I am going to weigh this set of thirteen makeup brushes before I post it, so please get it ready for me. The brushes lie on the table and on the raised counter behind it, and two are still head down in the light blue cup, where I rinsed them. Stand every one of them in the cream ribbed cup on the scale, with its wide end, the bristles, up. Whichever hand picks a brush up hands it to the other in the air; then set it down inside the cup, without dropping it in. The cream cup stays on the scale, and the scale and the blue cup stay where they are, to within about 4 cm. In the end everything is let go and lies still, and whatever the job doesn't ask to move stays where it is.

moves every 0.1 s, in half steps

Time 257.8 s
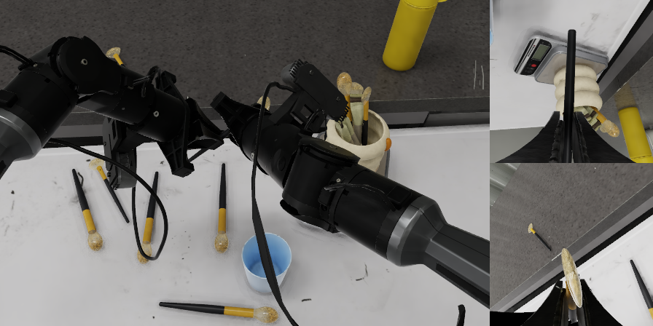C554 R496612352475555580571567477006 L490623351560576525477487596006

L500500496500500500525
L500500494498500500525
L483482487498500500516
R498498496 L467464480
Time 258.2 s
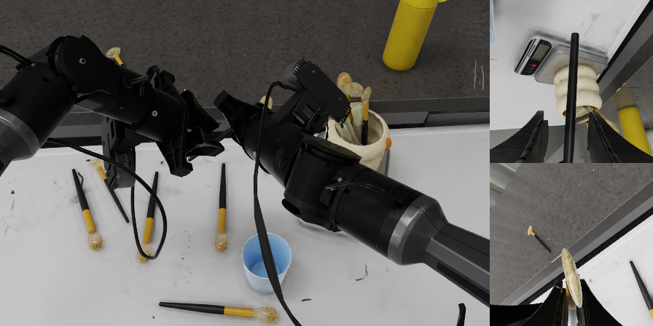C554 R497612353475555580570567476006 L489622351560576525477487596029

R516496509500498490495 L452466490504506510500
R533494520501500482495 L446478503511510521500
R549490524499500476495 L447506524517514533500
R557488525495502472495 L448532540518516541500
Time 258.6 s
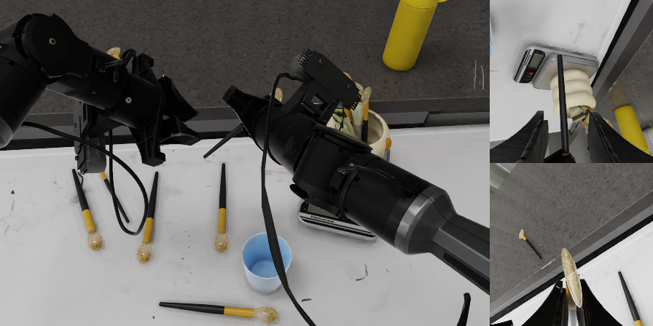C554 R502612356479557580576560477006 L481617352554579527483478596029

R559482519493500472495 L452548550518518545500
R557476515493496472495 L453560556518518547500
R554466508495494474495 L453560558518518547500
R552456504497492478495 L453554558518520547500
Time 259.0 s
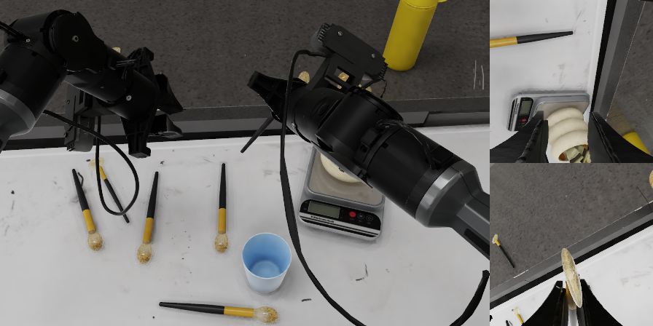C554 R510610359487562578584548476006 L475624360540586531497468595029

R550442500501488480495 L455548558520520547500
R548434498501486482495 L453544558520520549500
R546426496505484484495 L453538558522520549500
R544424496507482486495 L451530562524520551500
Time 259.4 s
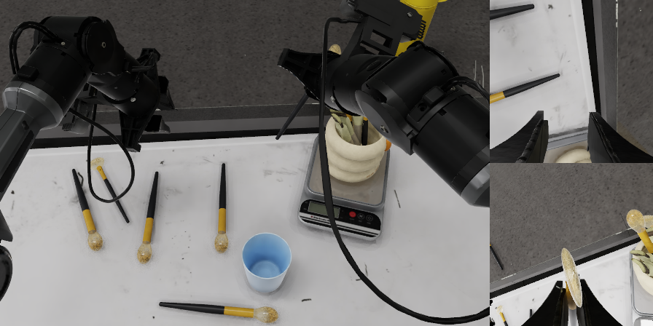C554 R520599359489563577591537483006 L469633370523591535517461590029

R524446497504486492495 L464516544518514537500
R522446497506484492495 L464510546518514539500
R526442495508482492495 L460508552520516543500
R532434497511478488495 L453508560524520549500
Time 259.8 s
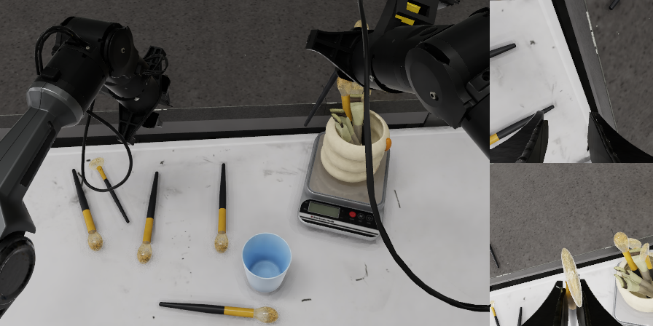C554 R527590359488561578595530491006 L465637377511591540531459586029

R532430499515476489495 L447506562524522553500
R528440503515474487495 L449498564526522553500
R524450507513472487495 L451490564525522555500
R517464515513470487495 L453482564527522555500
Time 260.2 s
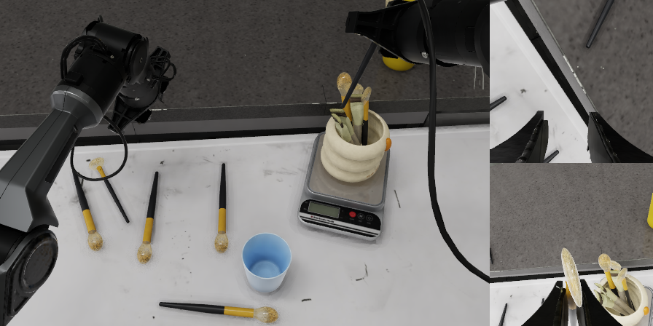C554 R535582359484558580598520505006 L460642385496588547550461577029

R513476519511470486495 L453476562527522555500
R509494528509470486495 L453468562527522557500
R506510536507470486495 L455462562527520557500
R502532546503470488495 L457456562527520557500
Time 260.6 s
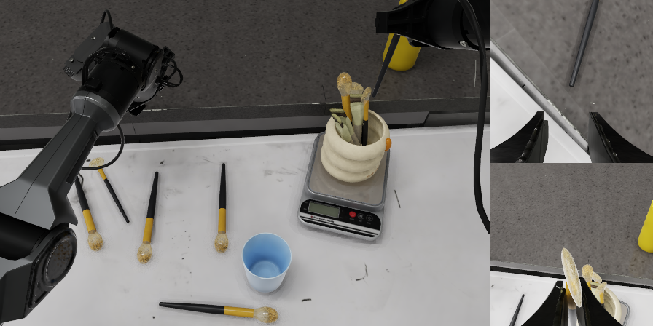C554 R541582362479557579598507520006 L455644393483582555566468568029

R498542550500470490495 L461452556527520555500
R490532540500476496495 L468450545524516545500
R488526534500480500495 L472448537522512539500
R487520527502482504495 L474446533520510535500
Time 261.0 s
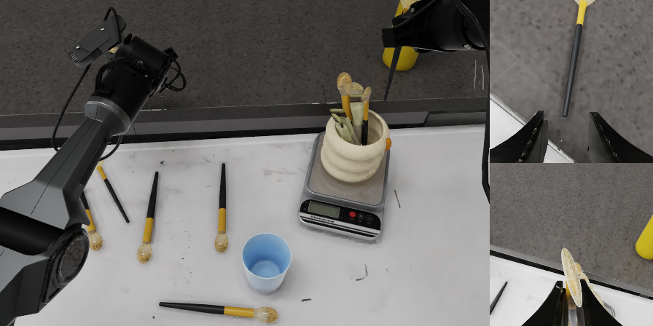C554 R543588366476560576595499531006 L453644398476576560575475561029

R485518525502484506495 L477446531520510533500
R483516523500484508495 L477446529520510533500
R483514521500488508495 L479446527519508529500
R483506517502488510495 L479450525519508529500
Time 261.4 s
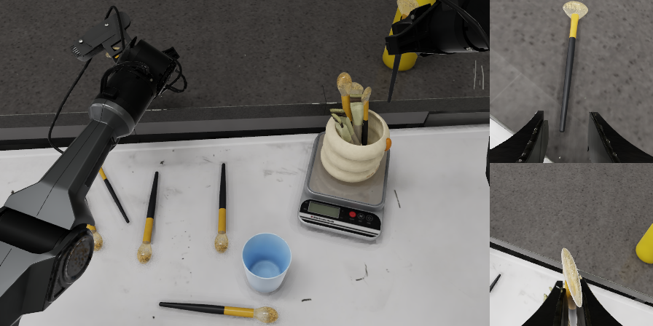C554 R545592369473562574593496538006 L452644400473572563579479558029

R481498513504488510495 L479454525517506527500
R481494511503488512495 L479458527517506527500
R481494511503488512495 L479460527517506527500
R479494511503490512495 L479454521517506525500
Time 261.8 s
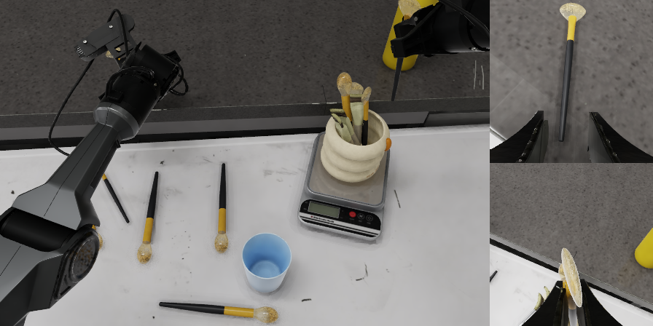C554 R546594370471561573590493542006 L451646403471571565581482556029

R476492509501492514495 L481446519517506523500
R476490507501496514495 L481444515517504521500
R476490505501496516495 L481444513515504521500
R476490505501496516495 L481444513515504521500
